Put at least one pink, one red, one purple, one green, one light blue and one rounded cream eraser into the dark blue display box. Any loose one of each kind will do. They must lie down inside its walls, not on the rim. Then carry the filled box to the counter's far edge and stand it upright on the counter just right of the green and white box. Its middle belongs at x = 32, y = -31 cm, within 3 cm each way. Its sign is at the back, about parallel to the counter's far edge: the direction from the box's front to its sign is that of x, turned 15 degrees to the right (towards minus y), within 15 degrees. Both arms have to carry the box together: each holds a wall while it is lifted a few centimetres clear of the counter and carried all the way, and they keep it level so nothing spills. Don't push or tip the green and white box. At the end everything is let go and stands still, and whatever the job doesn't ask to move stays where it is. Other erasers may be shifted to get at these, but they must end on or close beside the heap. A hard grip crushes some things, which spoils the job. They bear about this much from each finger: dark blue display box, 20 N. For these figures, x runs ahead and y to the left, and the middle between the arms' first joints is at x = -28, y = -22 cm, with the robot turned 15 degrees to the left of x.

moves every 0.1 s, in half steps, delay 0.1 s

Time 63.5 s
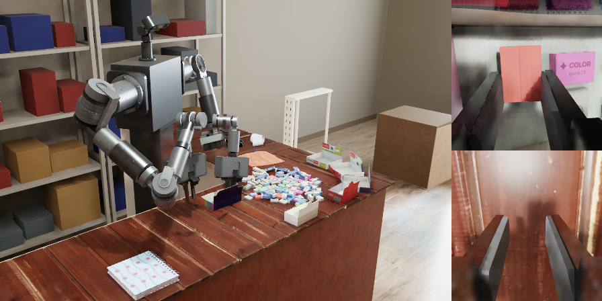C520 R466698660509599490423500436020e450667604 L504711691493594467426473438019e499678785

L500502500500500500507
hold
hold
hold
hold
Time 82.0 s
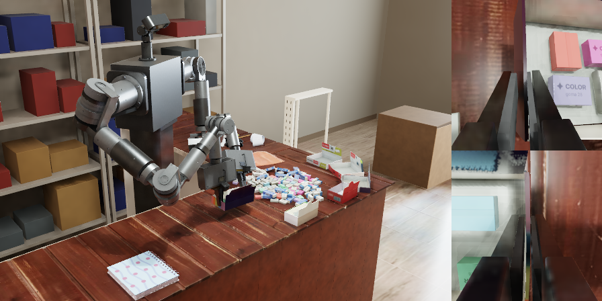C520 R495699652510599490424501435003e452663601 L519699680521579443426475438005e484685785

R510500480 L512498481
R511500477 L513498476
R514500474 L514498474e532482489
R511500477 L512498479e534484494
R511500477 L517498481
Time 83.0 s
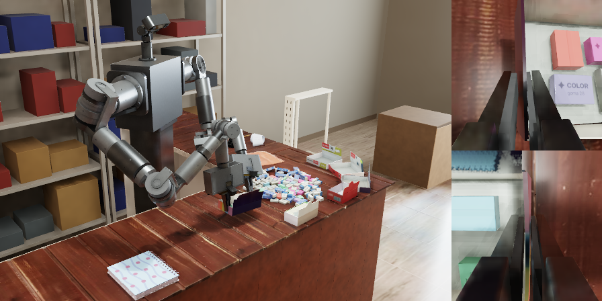C520 R501699640510599490424501435003e450663596 L525699668521579443426475438005e492679779

R514500474 L517496477
R512500479 L512498481
R511500477e494506500 L512498479
R512498474e494506502 L513498476
R511500477 L515498476e525478487
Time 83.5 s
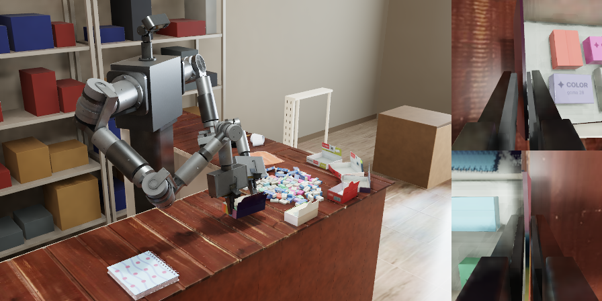C520 R505699635510599489424501435003e449662594 L528699663521579443426475438005e496675776

R510500481 L512500481e526478491
R512500479 L514498480
R513500476 L515498476
R514500474e496504499 L515498476
R511500477e496508506 L512498481
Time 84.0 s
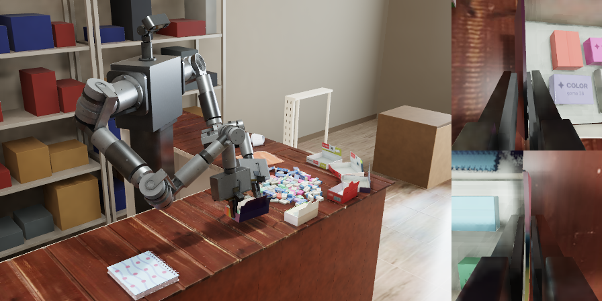C520 R508699628510599489424501435003e448662592 L532699656521579443426475438005e500670772

R510500481503500501500 L510498480e519478487
R512500479 L513498476e522474486
R514500474 L517496475
R512500479 L512498481
R511500477e497504503 L512498479
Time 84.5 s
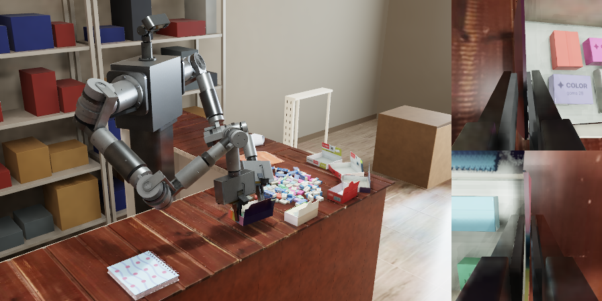C520 R511699623509599490424501435003e447662591 L535699651521579443426475438005e504665768

R513500476e496506506 L513500476
R512502479 L515500476
R509502482 L510500480e517476488
R510504480 L510502481e517474488
R512506479 L514502480
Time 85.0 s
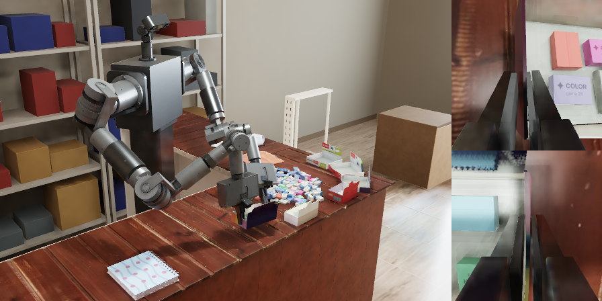C520 R514700617509599490424500435003e447662591 L538699645521579443426475438005e505660764

R511508477e496508508 L514506480
R510510480e495510510 L512510481
R508514487 L513512483
R509514482 L512514485
R509516482 L512514485
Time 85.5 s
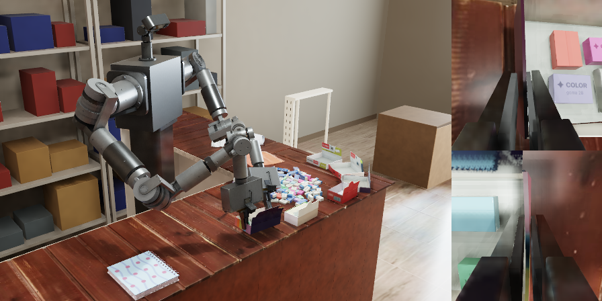C520 R517702611509599490424500435003e446663591 L541701640521579442426474438005e509654761

R507518485 L510516486
R504520488e493514511 L509518488
R504522492e493516515 L508520493
R500524500 L506520498
R500520500 L502518499
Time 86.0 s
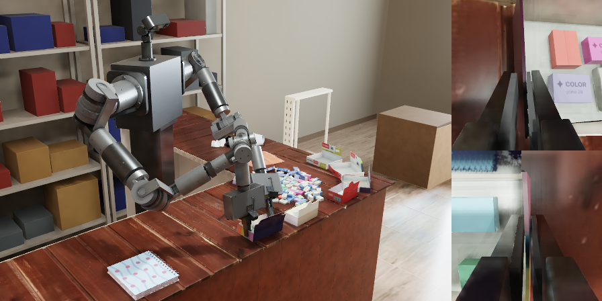C520 R519707608509599490424501435003e444664592 L542706636521579442426474438005e512650759

R500516500 L500514500
R498512501 L501512502
R498506501500498500513 L500506500500498500514
R498502501500498500513 L500502500500498500511
R500500500498500501505
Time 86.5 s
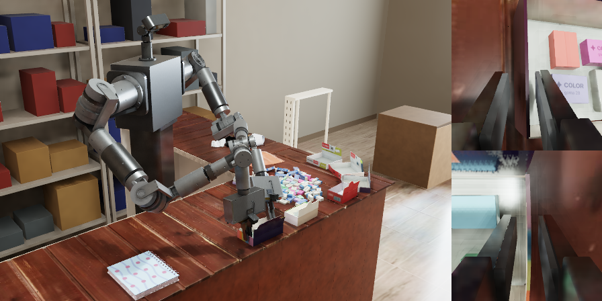C520 R519710608509599490424501435011e443666592 L543709636521579443426474437014e512649759

hold
hold
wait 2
R500490500 L498490501
R500482500 L498480501
R499466503e508498510 L499466503
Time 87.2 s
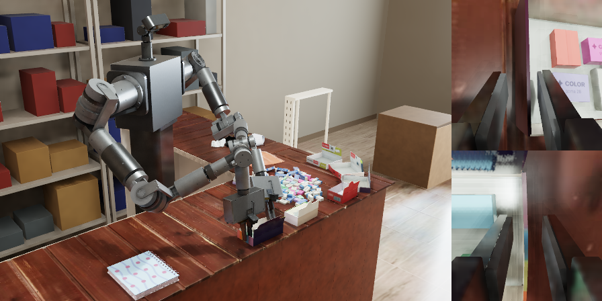C520 R518709608509599489424500435016e444665592 L542708637522579443426475437016e512650760

R496456506e512496511 L496456506
R485450524501500497528 L485448518500500500528e493520511
R477444531501500497528 L475444530500500500528e487534517
R479448531500500500510 L468452528499500503510
R479452531 L473456526
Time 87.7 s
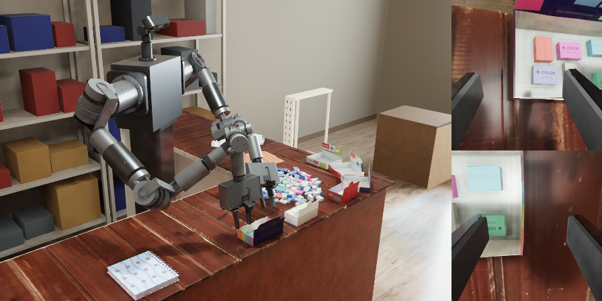C520 R514698612508599489424500435044e446664594 L539695641522579443426475437044e512652762

R483462525 L482464521
R488470519 L485472518e489518504
R495484510 L493486509e485516501
R501494504 L494498500
hold
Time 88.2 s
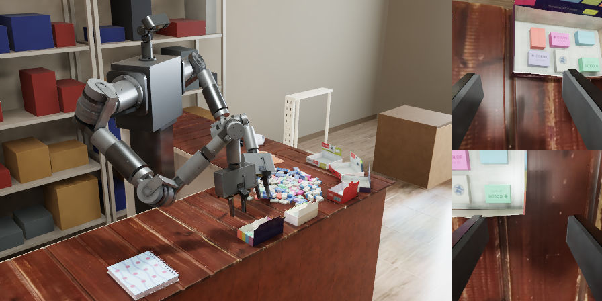C520 R511690617508599489424500435044e449663596 L536689646522580444426476437044e511655764

hold
hold
hold
hold
hold
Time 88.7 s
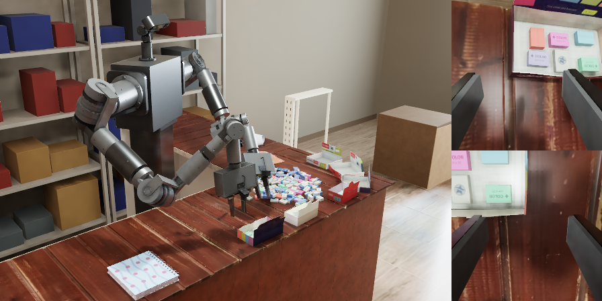C520 R511690617509599489424500435044e449662596 L536689646522580444426476437044e511655764

hold
hold
hold
hold
hold
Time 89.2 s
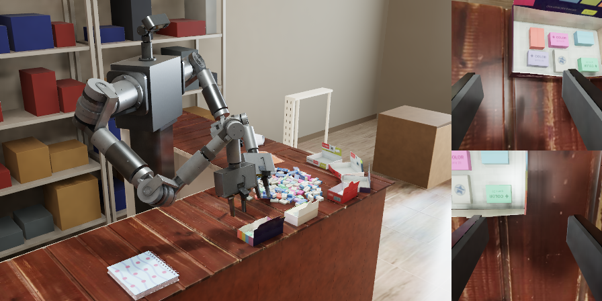C520 R511690617509599489424500435044e449662596 L536689646522580444426476437044e511655764

hold
hold
hold
hold
hold
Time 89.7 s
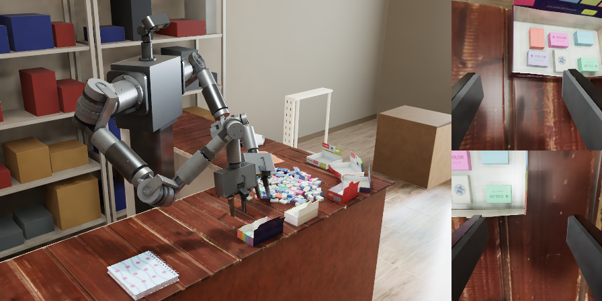C520 R511690617509599489424500435044e449662596 L536689646522580444426476437044e511655764

done
